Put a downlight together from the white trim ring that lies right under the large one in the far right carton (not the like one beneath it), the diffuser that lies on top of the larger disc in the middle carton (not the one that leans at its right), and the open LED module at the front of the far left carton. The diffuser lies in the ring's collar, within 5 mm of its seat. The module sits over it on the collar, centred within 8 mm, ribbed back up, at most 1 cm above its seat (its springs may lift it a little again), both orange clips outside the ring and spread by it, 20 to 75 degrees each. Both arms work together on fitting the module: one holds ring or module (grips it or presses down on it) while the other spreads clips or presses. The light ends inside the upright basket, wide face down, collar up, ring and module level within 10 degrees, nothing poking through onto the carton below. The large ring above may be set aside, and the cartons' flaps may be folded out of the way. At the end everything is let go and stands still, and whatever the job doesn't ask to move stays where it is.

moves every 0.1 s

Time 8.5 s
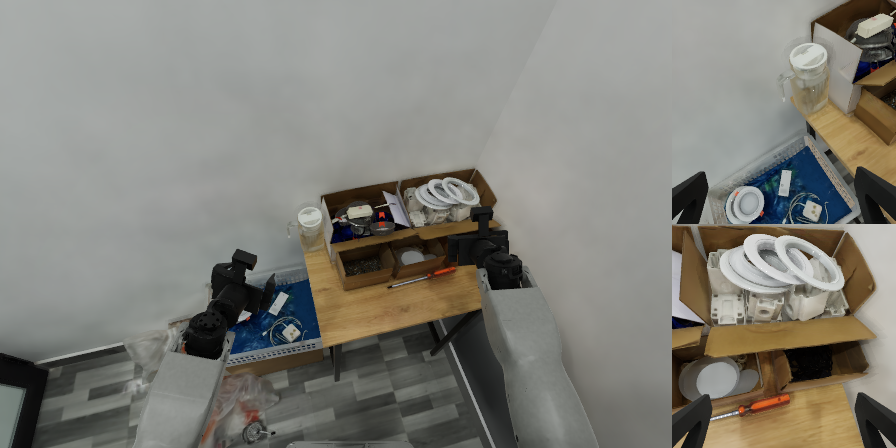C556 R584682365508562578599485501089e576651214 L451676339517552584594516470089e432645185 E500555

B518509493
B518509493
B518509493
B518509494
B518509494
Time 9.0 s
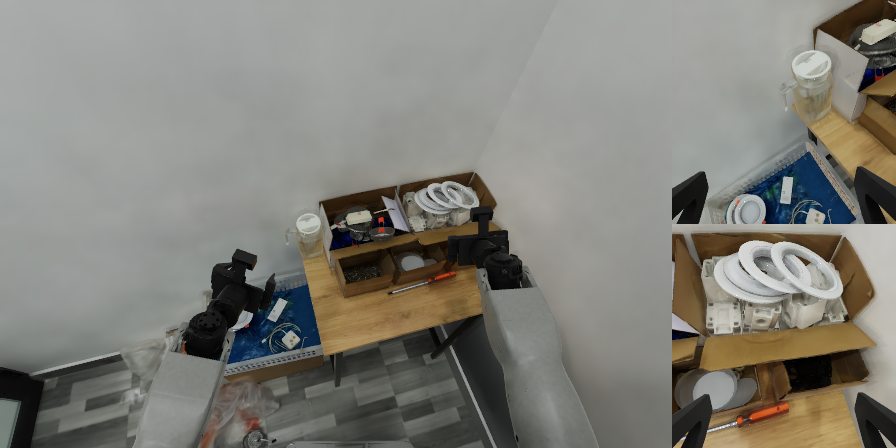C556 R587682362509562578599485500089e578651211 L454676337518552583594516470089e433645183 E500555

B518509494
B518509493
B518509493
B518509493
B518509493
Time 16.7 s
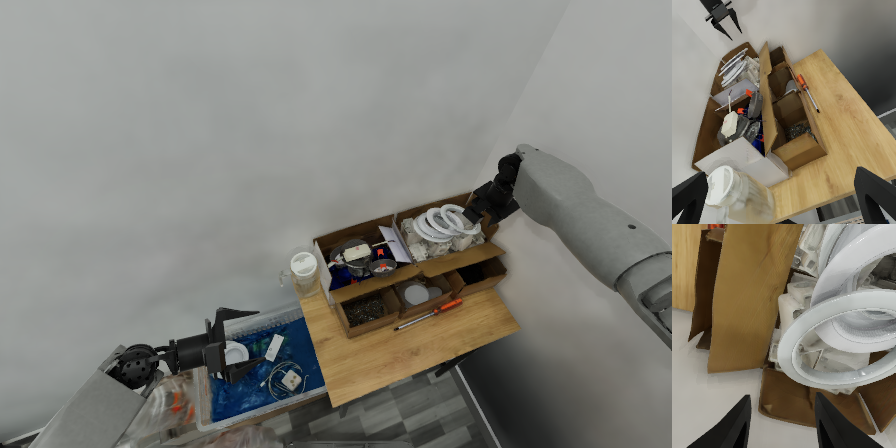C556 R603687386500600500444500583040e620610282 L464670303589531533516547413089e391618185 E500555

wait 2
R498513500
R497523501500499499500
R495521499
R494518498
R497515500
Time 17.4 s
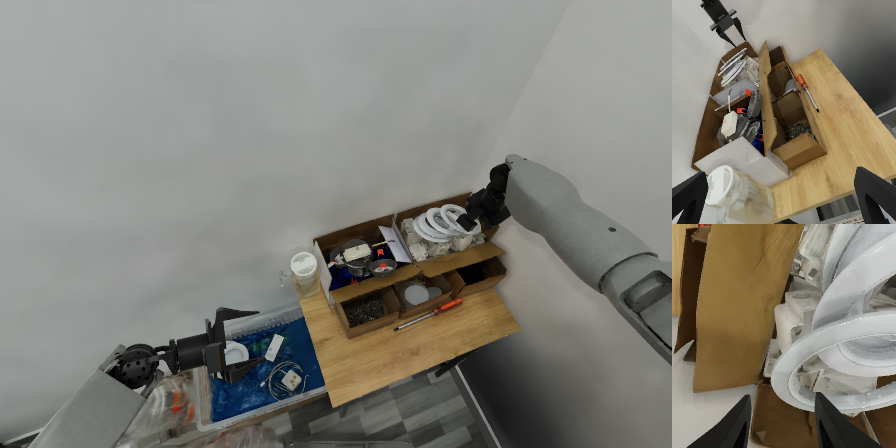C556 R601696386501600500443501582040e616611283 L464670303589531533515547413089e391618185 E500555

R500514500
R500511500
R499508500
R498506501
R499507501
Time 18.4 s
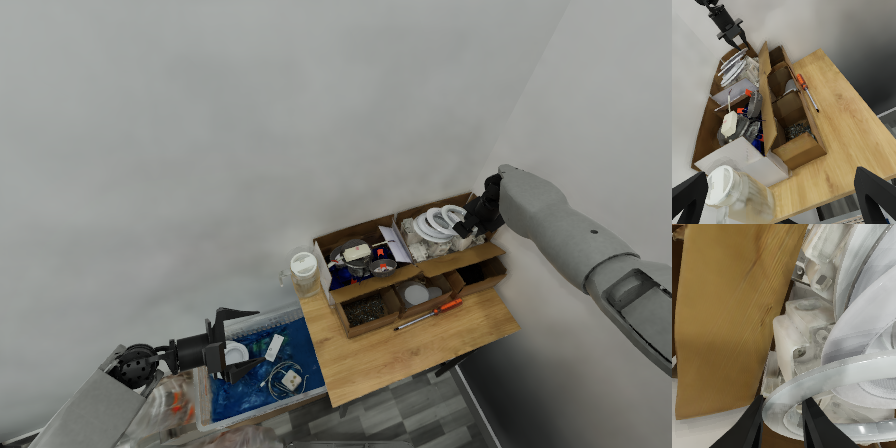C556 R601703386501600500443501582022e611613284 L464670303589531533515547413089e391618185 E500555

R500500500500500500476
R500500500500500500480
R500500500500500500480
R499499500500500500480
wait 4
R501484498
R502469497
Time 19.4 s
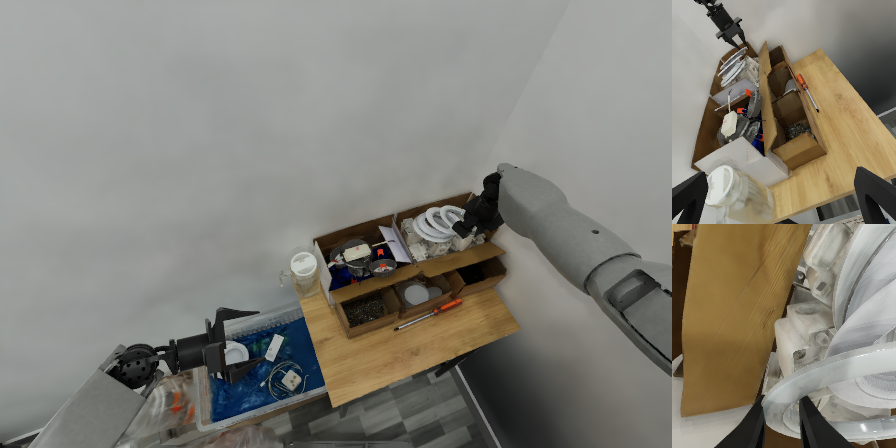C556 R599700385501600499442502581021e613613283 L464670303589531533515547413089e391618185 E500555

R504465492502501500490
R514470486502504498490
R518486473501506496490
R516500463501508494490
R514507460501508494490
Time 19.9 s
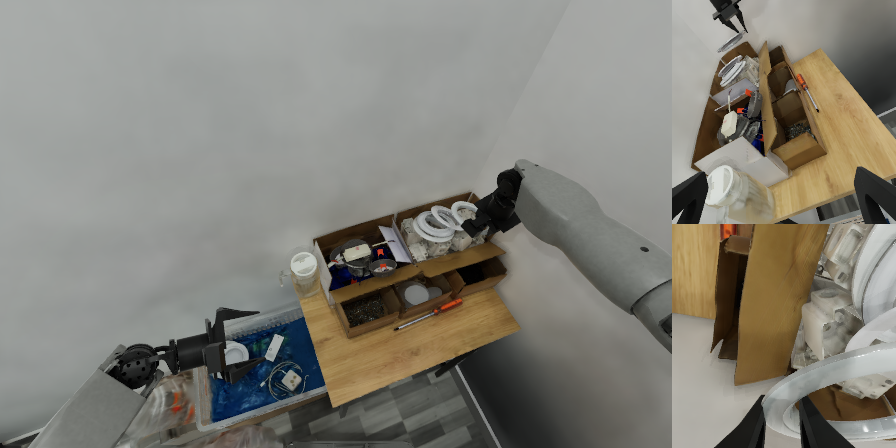C556 R603690376506600502450501587021e627612272 L464670303589531533515547413089e391618185 E500555

R513507461501507494490
R514504463502507494490
R516502465503508494490
R517503463502508494490
R516504462502508494490
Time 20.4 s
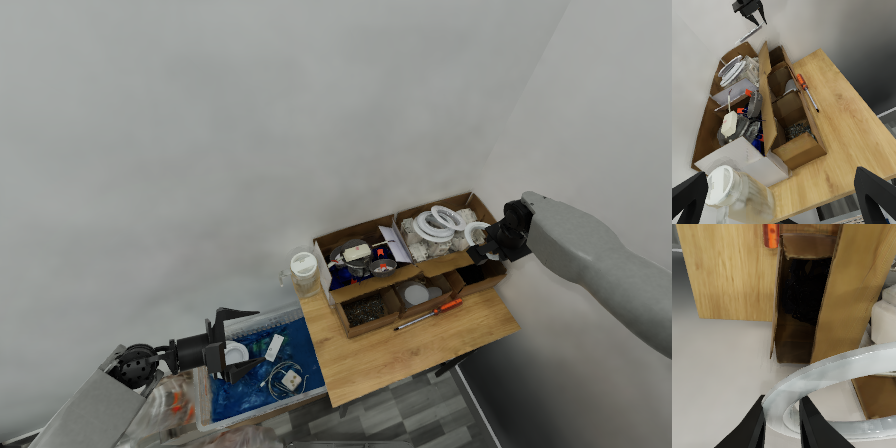C556 R609692359517598505463502593021e638613258 L464670303589531533515547413089e391618185 E500555

R514505461502508494490
R514505462502508495490
R515504462501508495490
R516503463502508494490
R515506463502509493490
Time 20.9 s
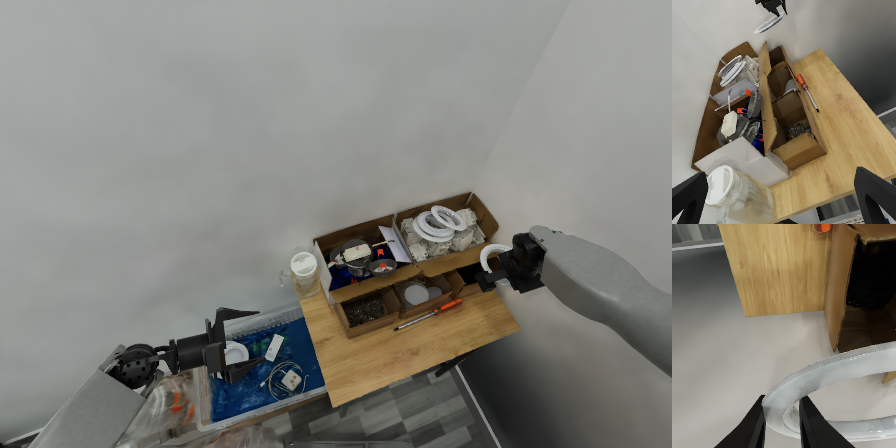C556 R615694341527596505478501597021e646611245 L464670303589531533515547413089e391618185 E500555

R513509463502509493490
R510509470502507495490
R509516473501506496490
R510523474501506495490
R506517482501504497490
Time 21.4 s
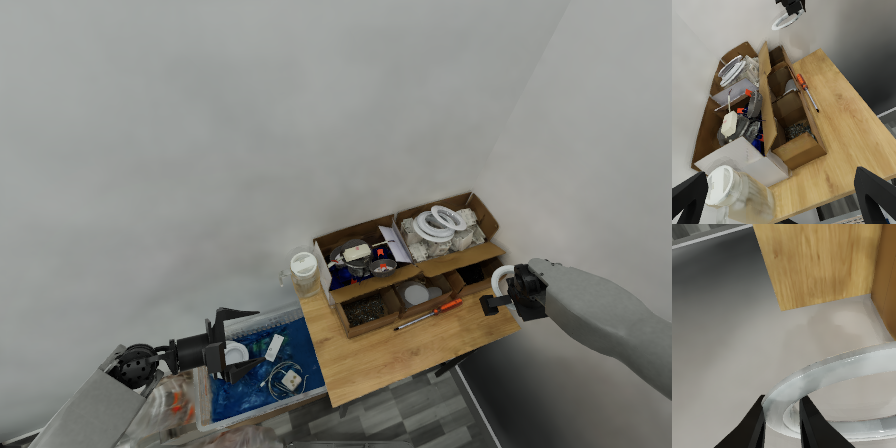C556 R619701327536593505490499599021e649611237 L464670303589531533515547413089e391618185 E500555

R503523487
R503531490
R503528492
R497530495
R498535498
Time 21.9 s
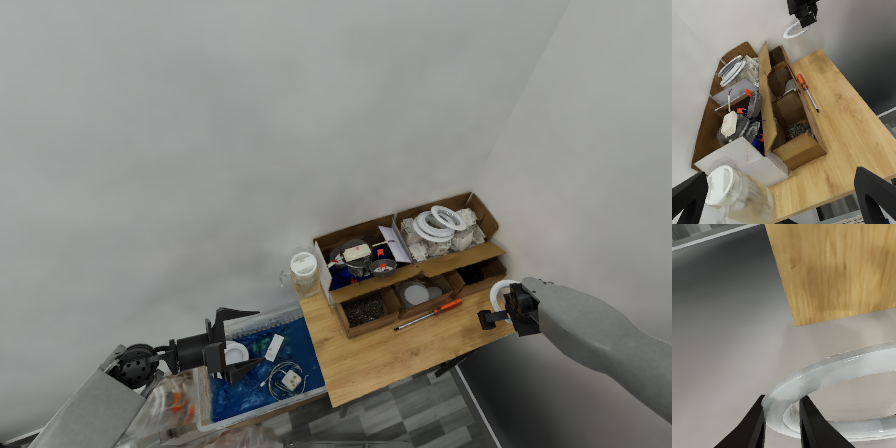C556 R622714324537593505491499600021e645615234 L464670303589531533515547413089e391618185 E500555

R498538500
R497538500
R496538500
R496537500
R496523500
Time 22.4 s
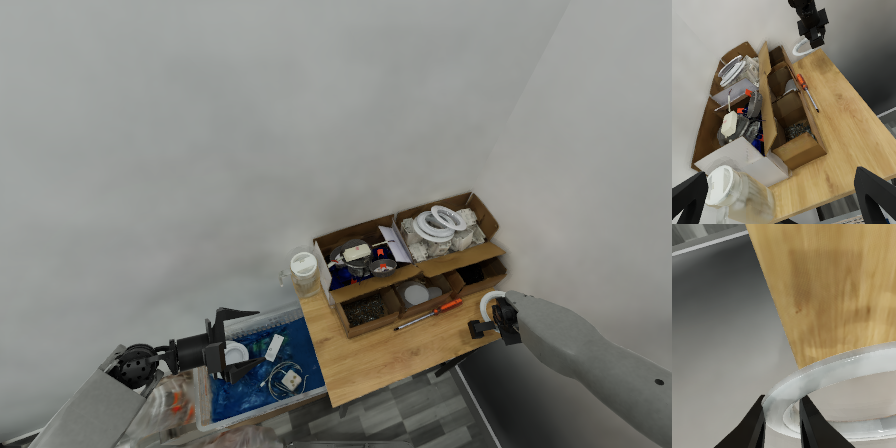C556 R622733323537593504491499600021e636623236 L464670303589531533515547413089e391618185 E500555

R497519501
R498518503
R502519503
R499516501
R496513502
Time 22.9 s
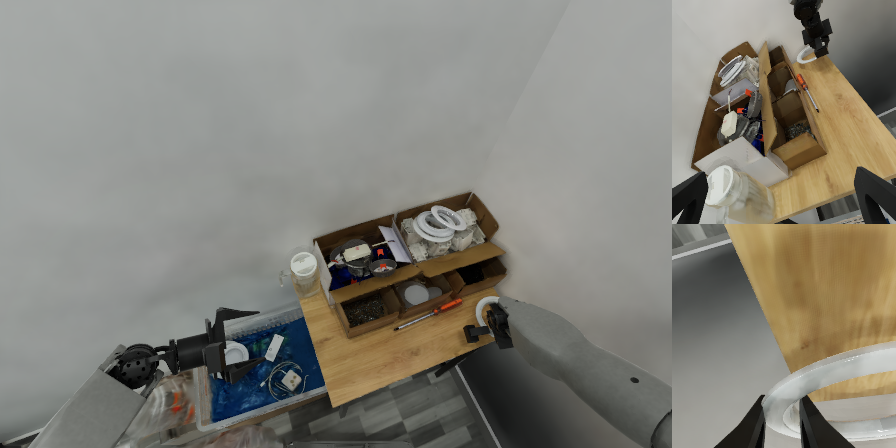C556 R622741323536593504491499600021e631627237 L464670303589531533515547413089e391618185 E500555

R497510503
R499506503
R500505502
R500506502
R499508501
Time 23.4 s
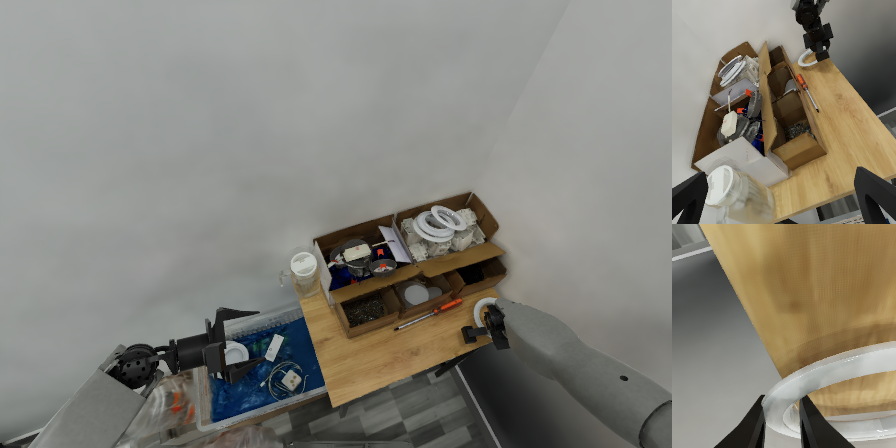C556 R622745323536593504491499600021e628629238 L464670303589531533515547413089e391618185 E500555

R498508501
R498506501
R498502502500500500520
R499500502500500499520
R500499502501500500517
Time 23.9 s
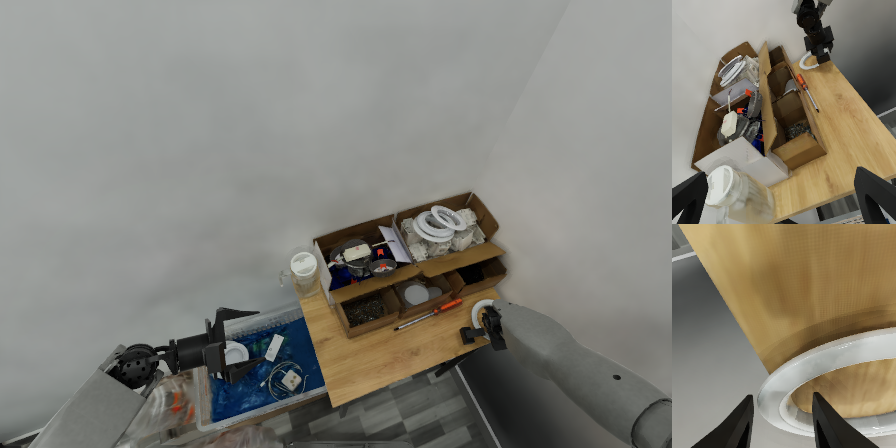C556 R621747324537593504491499600038e626630239 L464670303589531533515547413089e391618185 E500555

hold
hold
hold
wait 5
R492477500
R483455500
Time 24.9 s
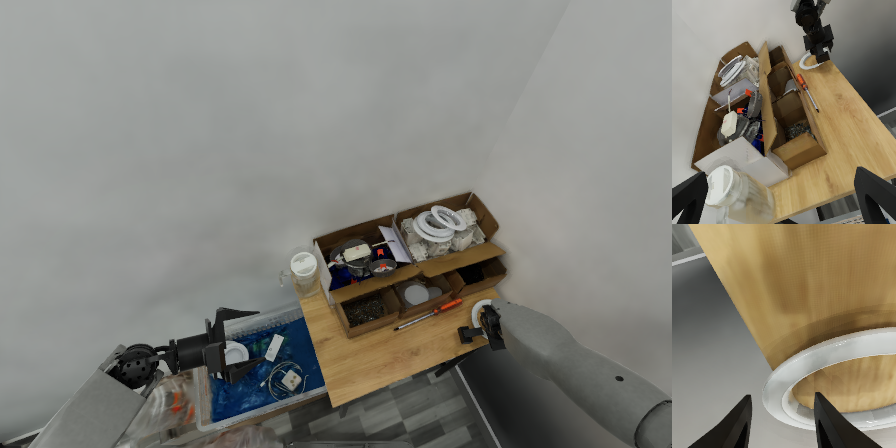C556 R617742323536593503491500600039e628629238 L464670303589531533515547413089e391618185 E500555

R484445511499495502505
R493445520499491503505
R497445529499489505500
R497446533498488507500
R496448536498487507500
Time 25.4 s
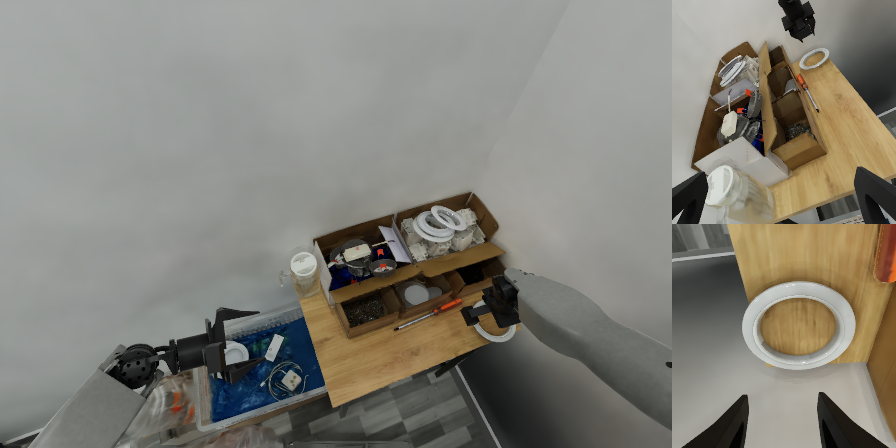C556 R612717332526597504475503597043e639619241 L464670303589531533515547413089e391618185 E500555

R494448537498487507500
R492453539498487507500
R491458542498488507500
R491468541499491505500
R492476538499494504500
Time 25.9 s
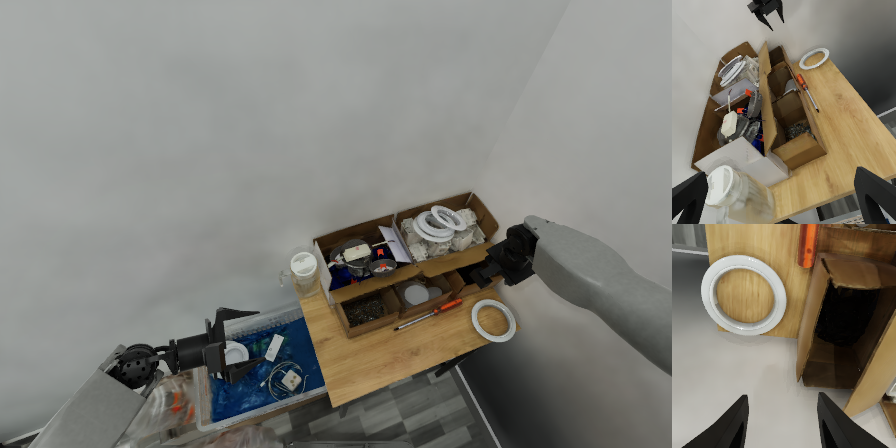C556 R609697351514599504456502590043e640613252 L464670303589531533515547413089e391618185 E500555

R488481535499495504500
R486485534499495503500
R487487536499495503500
R487487537499495503500
R490490526500497502500
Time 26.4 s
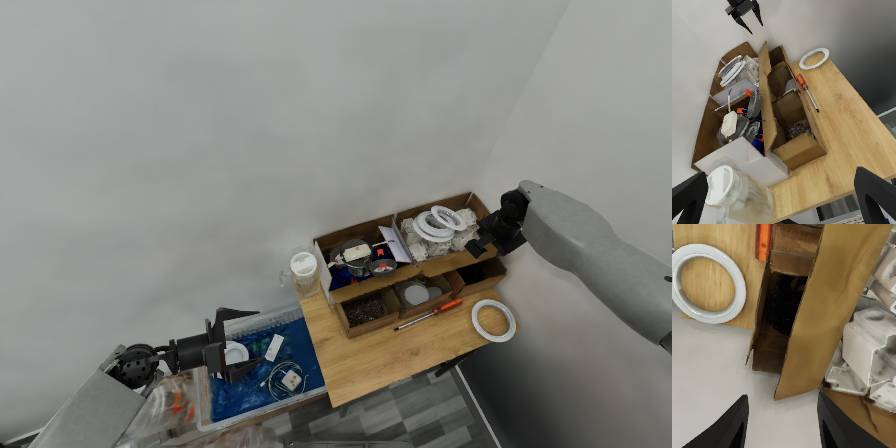C556 R604690367508600503449502586043e632613265 L464670303589531533515547413089e391618185 E500555

R490491526500496502500
R490493528498495503500
R489492534498495503500
R487490528500497502500
R487491527500497502500
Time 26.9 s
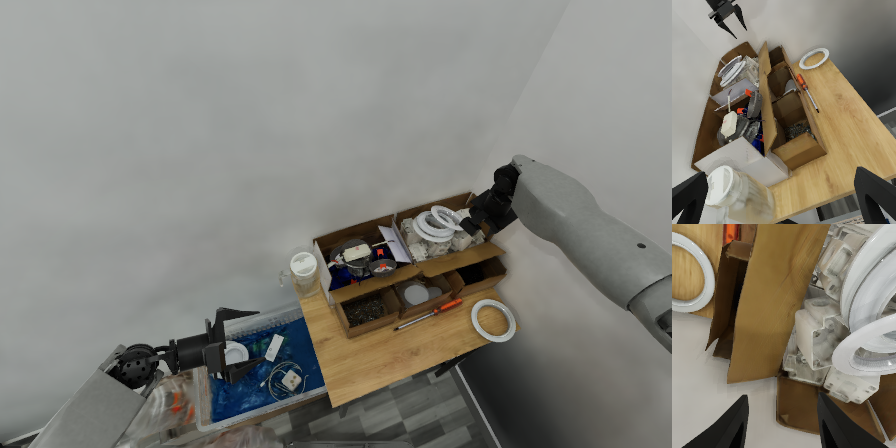C556 R600687380504600502443501582043e624612276 L464670303589531533515547413089e391618185 E500555

R490495526499496502500
R491498525499496502500
R490497521500497502500
R493500516
R497506510
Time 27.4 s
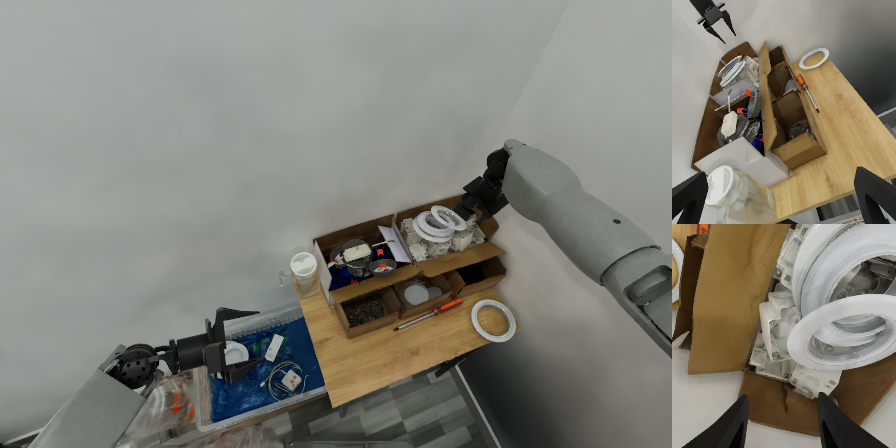C556 R596686389501600501439500579043e616610284 L464670303589531533515547413089e391618185 E500555

R498509506
R497510503
R496507504
R497505505
R498504506
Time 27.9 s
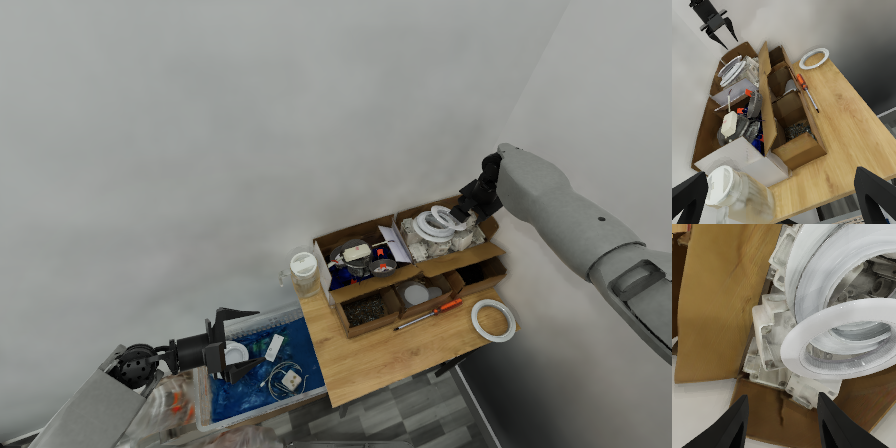C556 R596691391501600500439500579043e612610286 L464670303589531533515547413089e391618185 E500555

R498504506
R498503503
R498501501
hold
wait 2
R496511500499499499500
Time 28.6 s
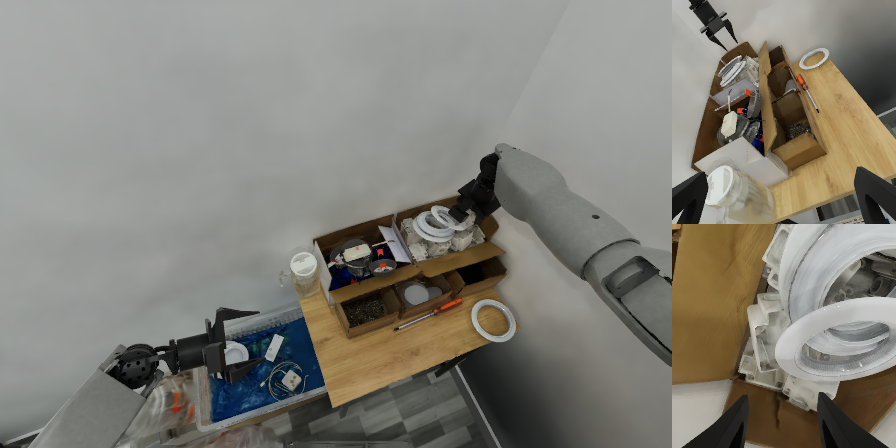C556 R596693392501600500439501579043e609610288 L464670303589531533515547413089e391618185 E500555

R492520500498499499500
R489521498497499499500
R489517499
R494515500
R499511501
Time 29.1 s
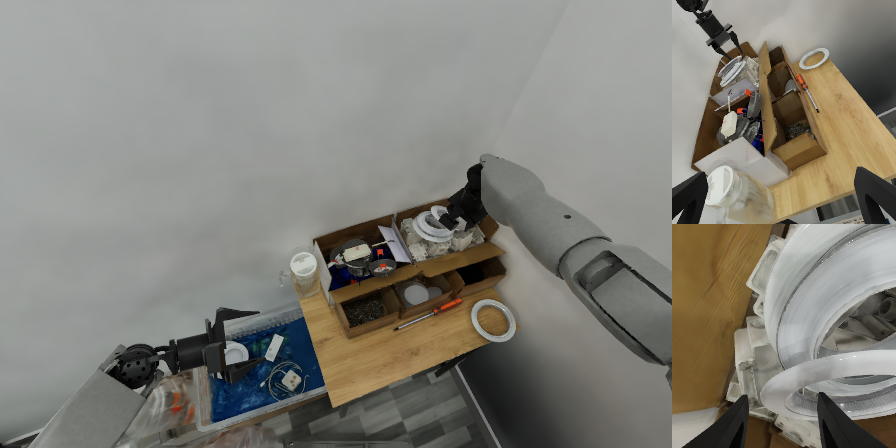C556 R592702391502600498438503578043e602611291 L464670303589531533515547413089e391618185 E500555

R500507500
R500506500
R501507500
R499507500
R498507500
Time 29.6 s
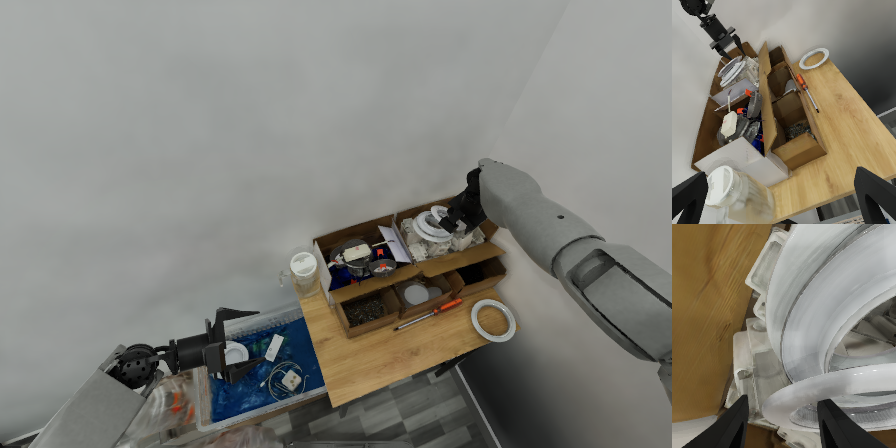C556 R593705391502600498438503579043e600611292 L464670303589531533515547413089e391618185 E500555

R499507500
R500504500
R500502499499500499460
R500501499499500499460
R500502499499500499472
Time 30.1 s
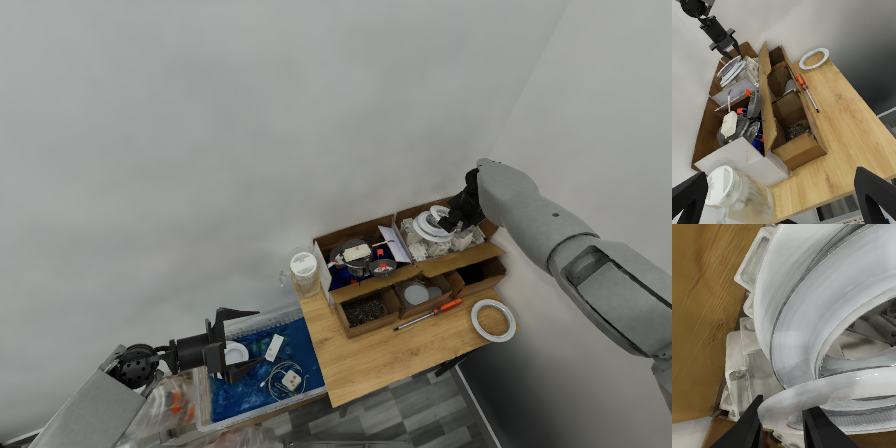C556 R593706392503600498438503579024e598611293 L464670303589531533515547413089e391618185 E500555

R499502498500500500476
R499501498500500500476
R501502497499500500476
R500502498
R500501498
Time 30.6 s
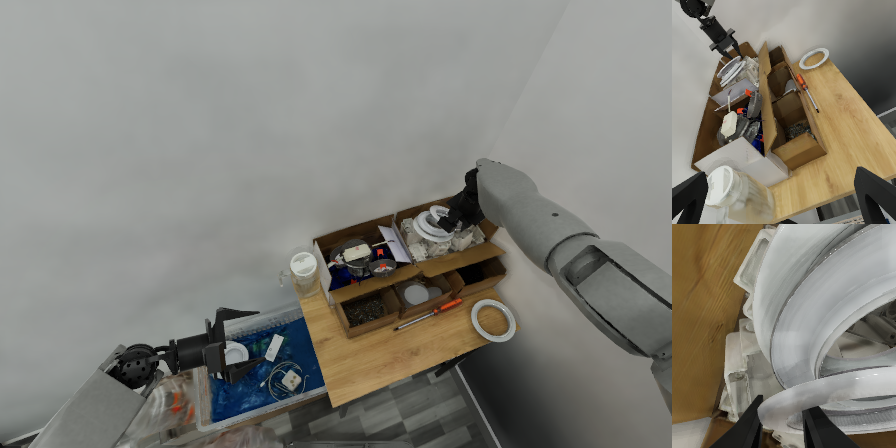C556 R592706392503600498438503579024e598611293 L464670303589531533515547413089e391618185 E500555

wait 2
R501501499
hold
R501486497
R502471494
R503471496
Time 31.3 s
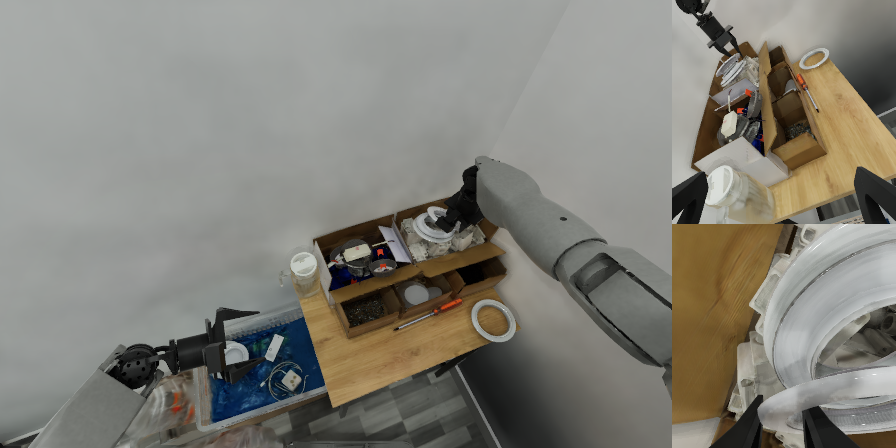C556 R590701389503600495437505578024e603612289 L464670303589531533515547413089e391618185 E500555

R509468496504501502490
R505463494505501505490
R503469494504500505490
R501476487505501507490
R494474483507502512490
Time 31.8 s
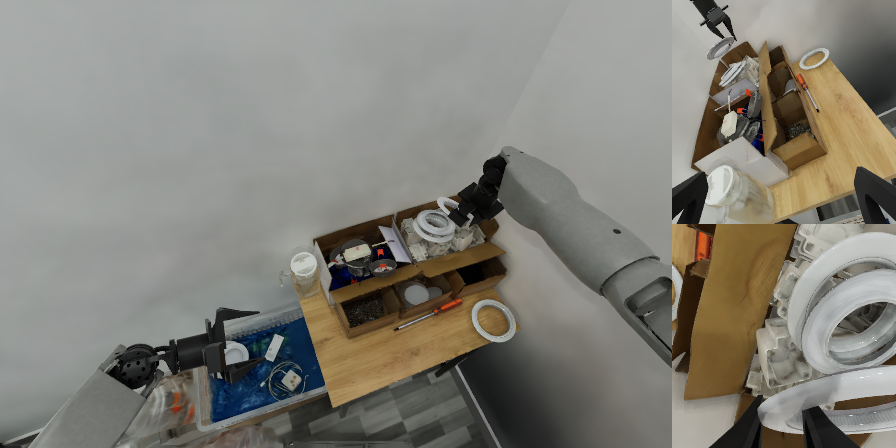C556 R590687384492600502439494579024e618612280 L464670303589531533515547413089e391618185 E500555

R492480482506500512490
R494487481504501509490
R485488478503501510490
R475486476503500513490
R485492483502500508490
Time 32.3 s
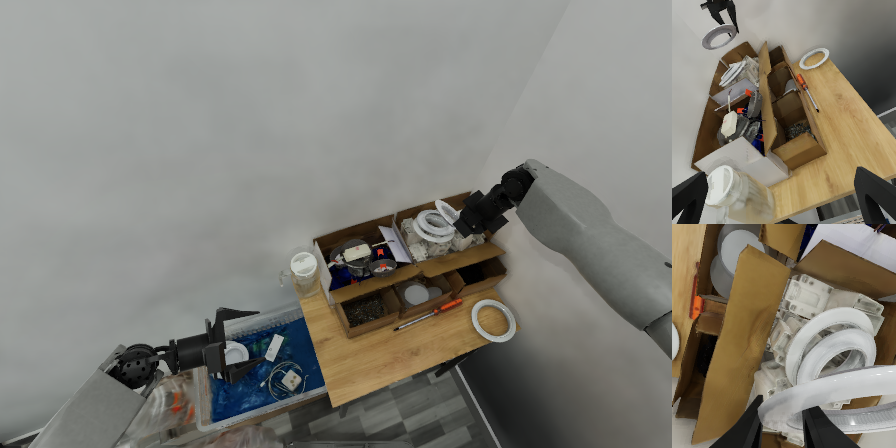C556 R582681372474596506442479578024e629615266 L464670303589531533515547413089e391618185 E500555

R485495483501501508490
R478491481501502510490
R475488479501502512490
R484494485501501507490
R484496484500501507490
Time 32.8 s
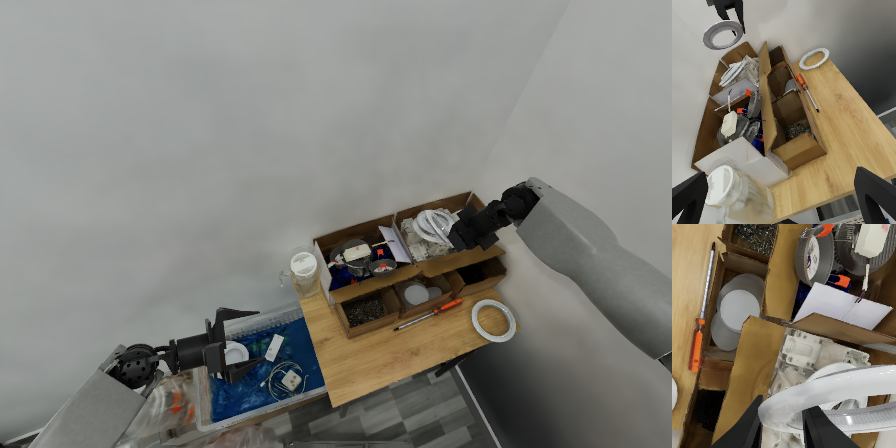C556 R572680362460591506447471580024e632618258 L464670303589531533515547413089e391618185 E500555

R479492481500501510490
R474488478500502512490
R484494484500501507490
R484496483499501507490
R478491482499502510490
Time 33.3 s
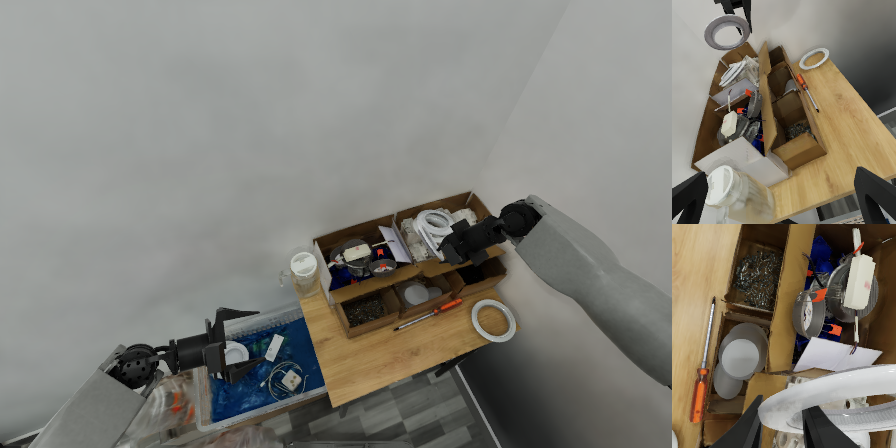C556 R561677351446584504453466582024e634620250 L464670303589531533515547413089e391618185 E500555

R474488479499502511490
R483494484499501507490
R483496484498501507490
R477493482497502509490
R472490480497502511490
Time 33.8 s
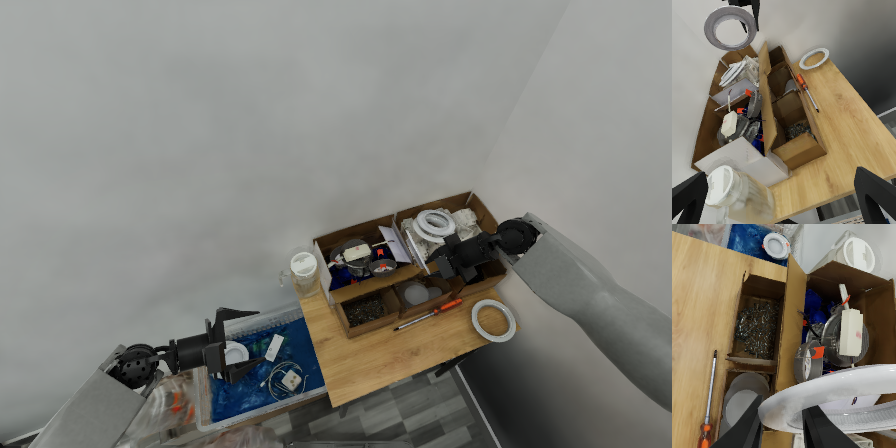C556 R551675341434575501461464584024e634623243 L464670303589531533515547413089e391618185 E500555

R480494486498501508490
R480497486497500507490 L502500501
R473495485496501509490 L505501501
R467494482495501511490 L506502502
R475496488497501508490 L504501502
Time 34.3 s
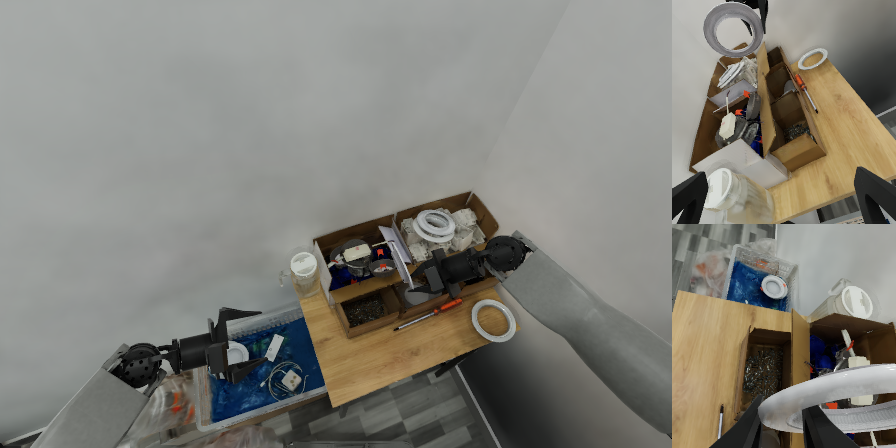C556 R540675331424565496466466588024e631626238 L465670303589531532514548413089e391619186 E500555

R476498488496501507490 L507502503
R472498487495501508490 L511503503
R466497485494500510490 L514504504
R474497491496500507490 L510502503
R475499489495500507490 L508501504
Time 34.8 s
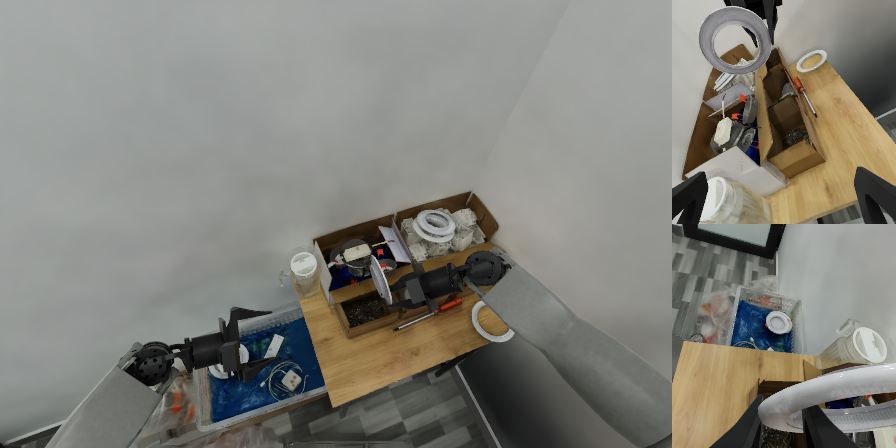C556 R526675323417554490470470591024e626631235 L470672304590532531514547413089e394621187 E500555

R472499487493500508490 L510503504
R468500485492500508490 L512503506
R475499490495500506490 L510502504
R475499489495500506490 L509501504
R473499489493500507490 L510503505
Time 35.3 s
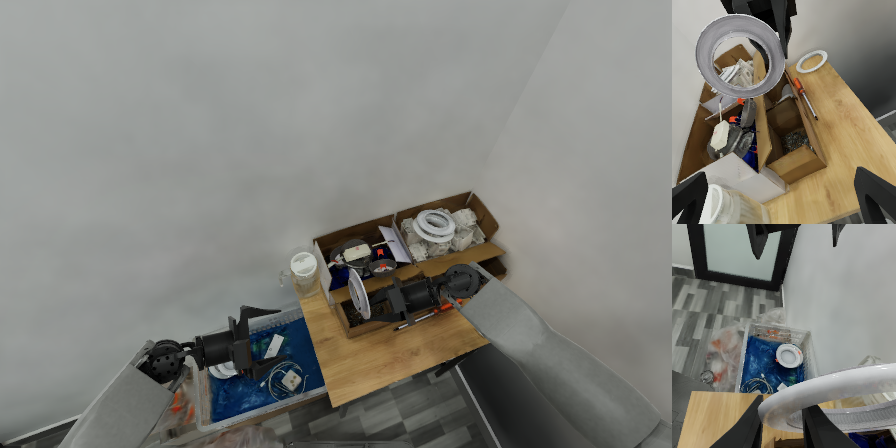C556 R514676315411543483472478593024e618636233 L474673305589532532514547413089e397624188 E500555

R468501486491500508490 L512503506
R475500490494500506490 L510501504
R474499488494499505490 L505500502
R472499488492499506490
R470500488492499506490
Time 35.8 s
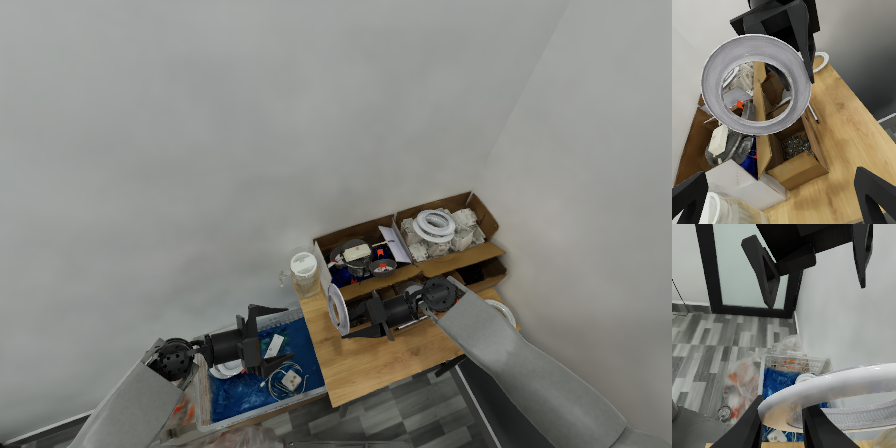C556 R502678307408531476471489595024e611640231 L477674306590531532514547413089e399626189 E500555

R476498492495500505490
R478498491495500504490
R482499493495500503490
R484500496496499503490
R486498498497500503490
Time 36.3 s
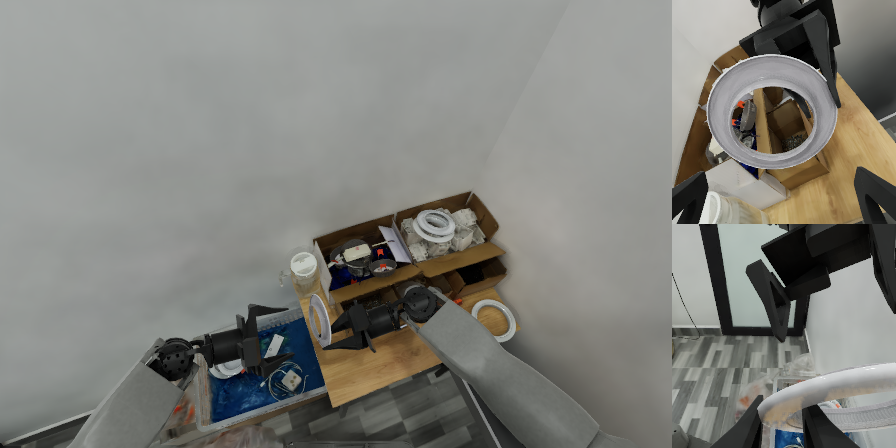C556 R492679301407523471470496595024e604643230 L477674306589531532514547413089e399626189 E500555

R488498499497500502490
R491497500
R492498501498500501490
R493498501
R492498500498500502490
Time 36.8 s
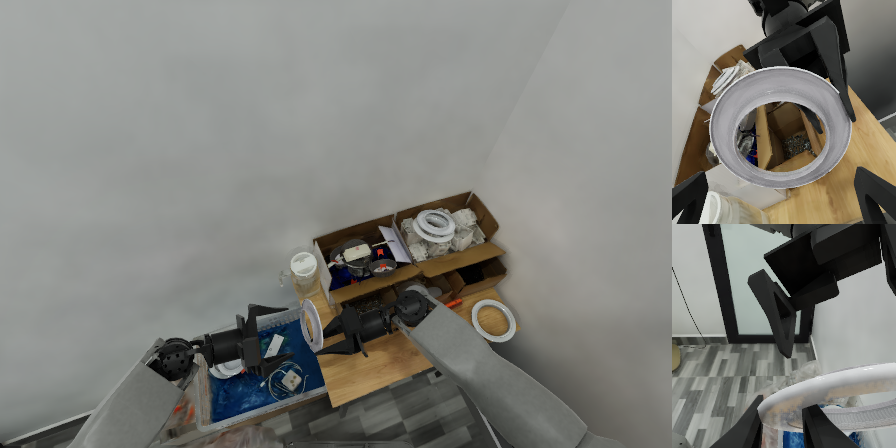C556 R488679299407520469469500595024e601644229 L477674306589532532514547413089e399626189 E500555

R492498500
R494498501
R497498503
R499497505
R499497505
R499498505
R499497505
R499498504
R499499503
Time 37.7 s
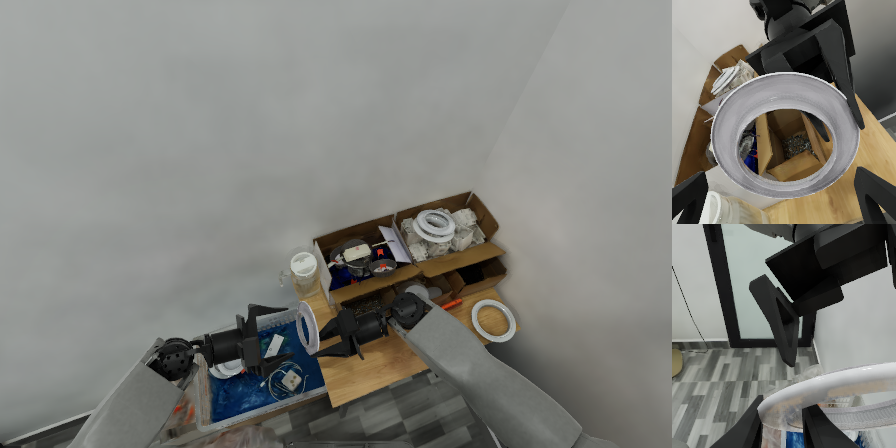C556 R487679298407518469468501595024e600644229 L477674306589532532514547413089e399626189 E500555

R499499502
hold
hold
hold
L505503502
L510506504499499500500
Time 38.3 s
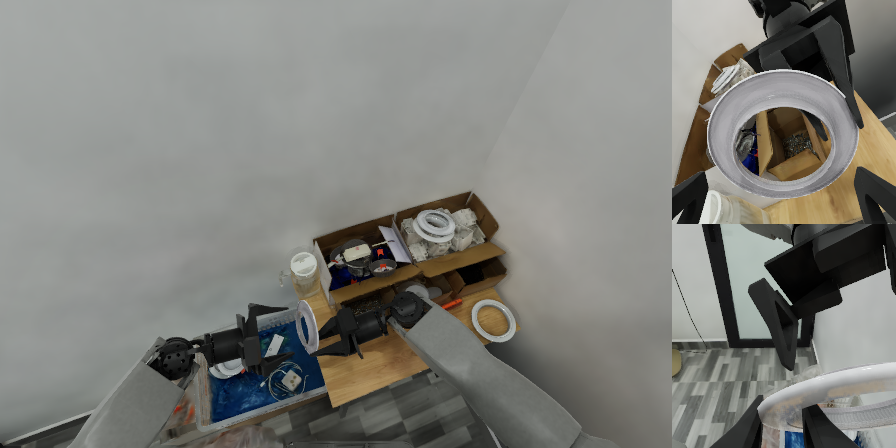C556 R486679298407518469469500595024e599644229 L478675307589532532515547413089e399626189 E500555

L510504504
L510503502
L508503503500500501500
L507503503
L506501503
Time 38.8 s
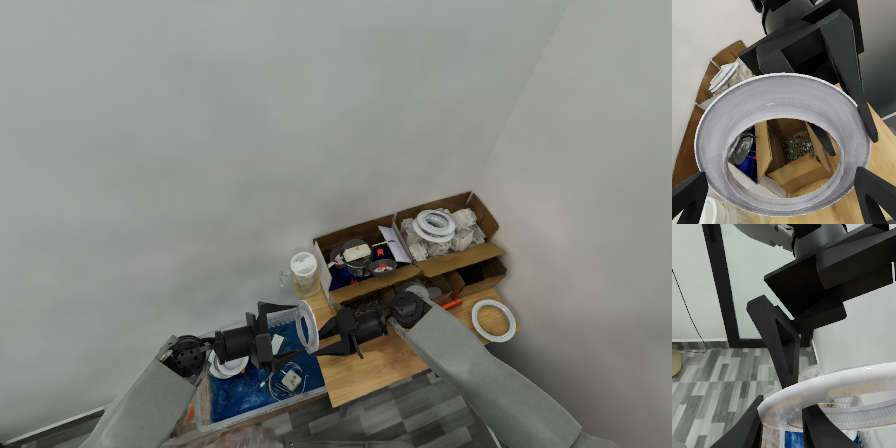C556 R486679298407518469469500595024e599644229 L482677309589533533515547413089e402629191 E500555

L506502502
L507503502
L508502502
L506501501
L502501501500500500471
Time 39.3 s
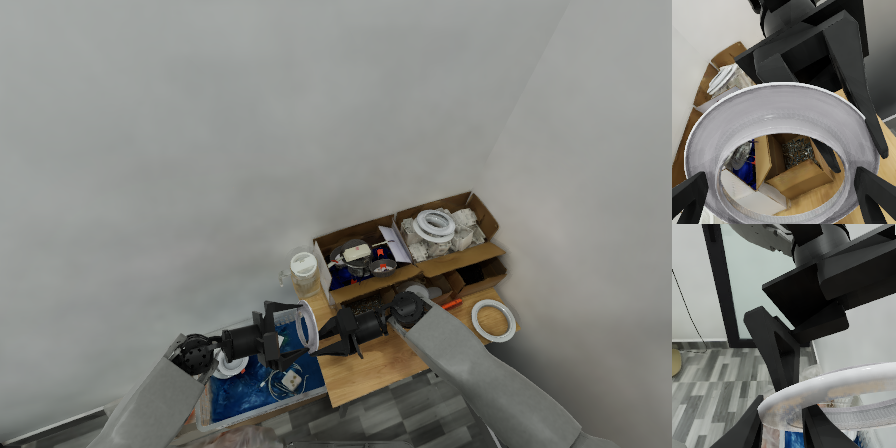C556 R486679298407518469469500595024e599644229 L485678310589533533515547413083e404631192 E500555

L500501500500500500471
L500500500500500500484
L500500500500500500485
L500500500500500500485
L500500500500500500485
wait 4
R500500500499500500514
hold
R500500500
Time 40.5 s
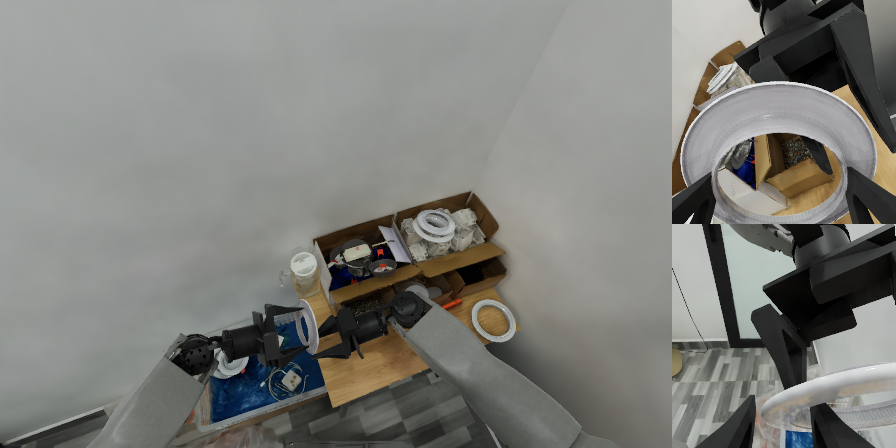C556 R487679298407518469468501595035e599644230 L485678310589533533515547413076e404631192 E500555

R500500501500501500491
R500500500500501500489
R500500500500500500493
hold
hold
hold
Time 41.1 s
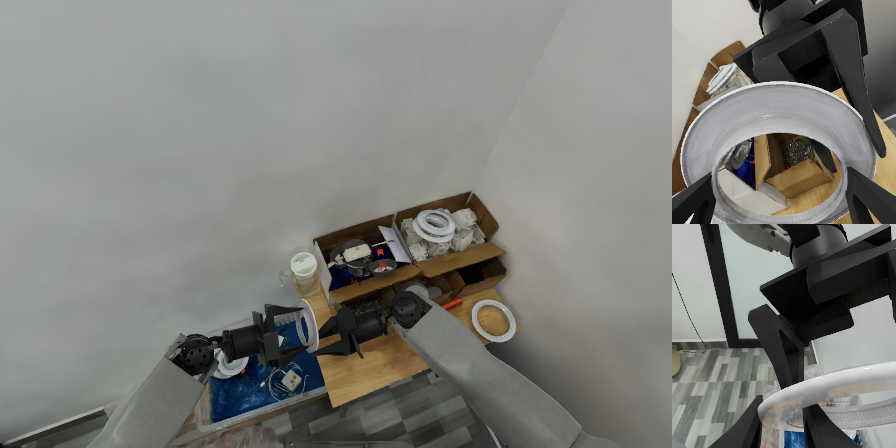C556 R486679299407518470469501595025e599644230 L485678310589533533515547413076e404631192 E500555

R500499499500500500525
R500500499500500500525
R500501500500500500514
hold
hold
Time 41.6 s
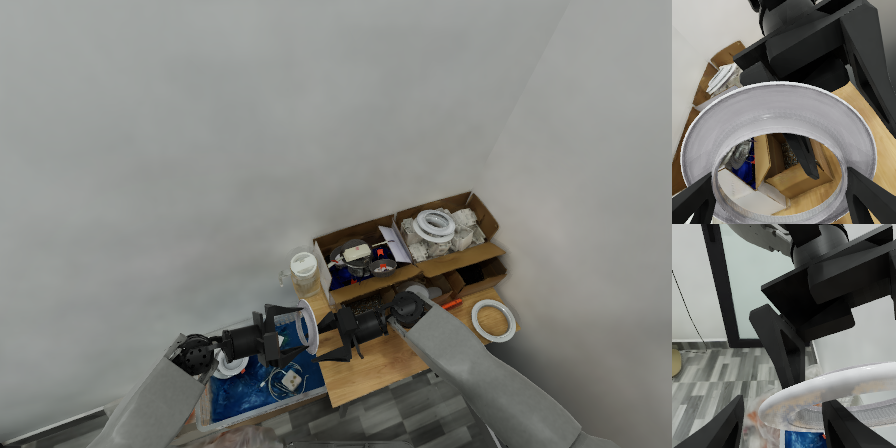C556 R486679299407519469469501595049e600644230 L485678310589533533515547413076e404631192 E500555

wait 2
R514497505
R528494510
R533495511
R534499512505503497488
R529500509509504495488
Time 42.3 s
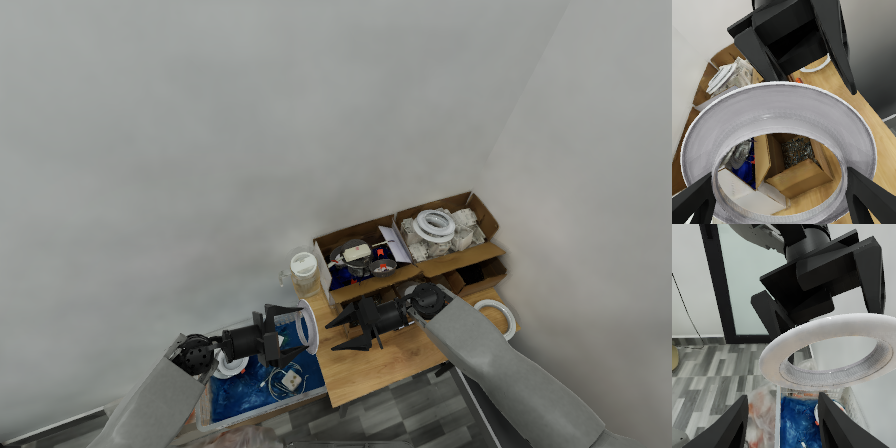C556 R498676304406521472471498596040e606642229 L485678310589533533515547413076e404631192 E500555

R523501507513506493474
R520504505514508492481
R519505504515505491490
R520505503516502490500
R521504506517500489507
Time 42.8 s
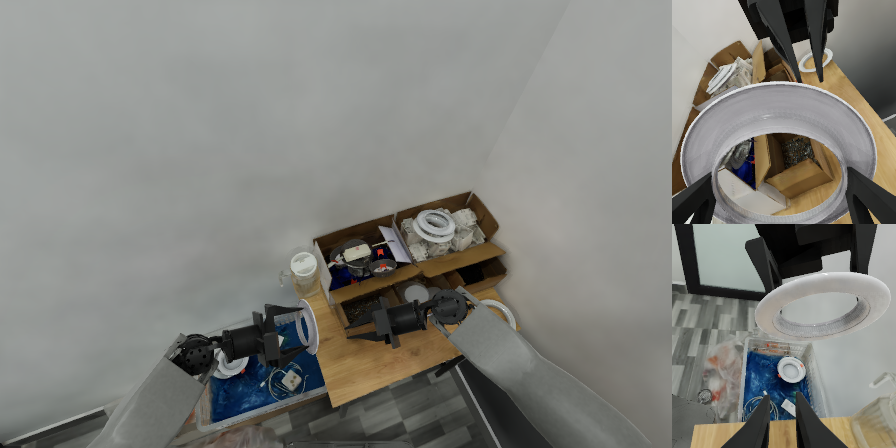C556 R507679307409541489477476594017e616638224 L485678310589533533515547413076e404631192 E500555

R521502509517500489507
R521503509517499489511 L503505498499501504490
R521502508516498489508 L505511496498501509490
R522503508516498489512 L508514495498502512490
R522503508517498489508 L509513495498503512490
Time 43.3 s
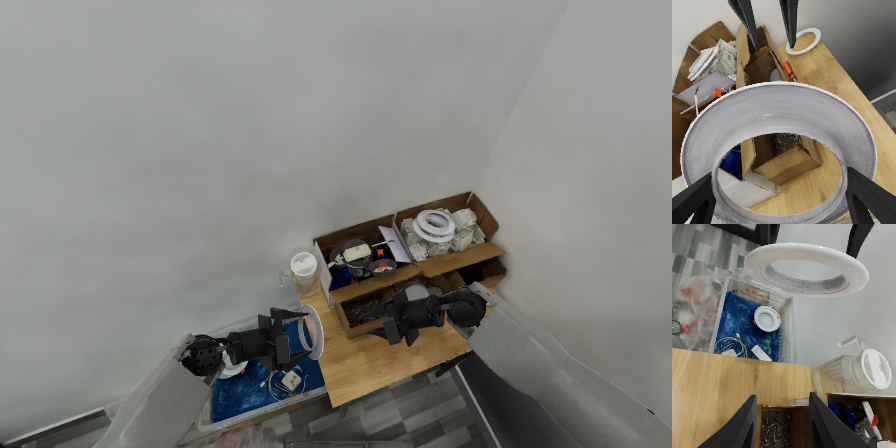C556 R518680313419559503469454583034e625633224 L487683308584545530508545411076e405631193 E500555

R522503508516497489512 L508513496498503513490
R521503507516497489509 L507513497498503513490
R522504508516496488513 L507513497498503513490
R522503508516495488509 L507513497498503513490
R522504509515495488512 L507513497498503513490
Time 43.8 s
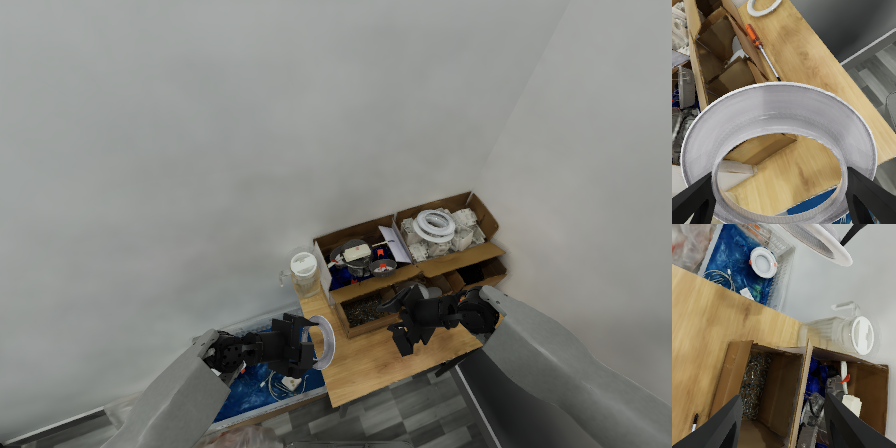C556 R528683317432572517453441565053e633628224 L490692305572565523492541409076e405632197 E500555

R522504511515495489509 L508513497498503513490
R521504511515494489513 L508513497498502513490
R522506510515494488509 L508512498498502512490
R522506511514493487513 L509512497498503512490
R522507511514493487509 L509513498498503513490
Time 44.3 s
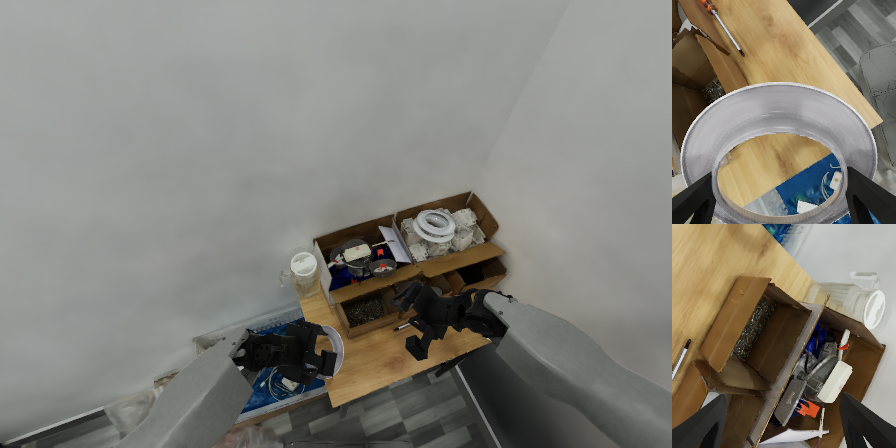C556 R539686323446579530434438543072e638624225 L494700301555582516478533408076e407634202 E500555

R521507513514492488513 L508513499498502513490
R521508512513492487509 L508513499498502512490
R521509512512491487512 L508514499497502512490
R521510514512491487508 L508514498497502513490
R522511515511491486500 L509513499498502513490
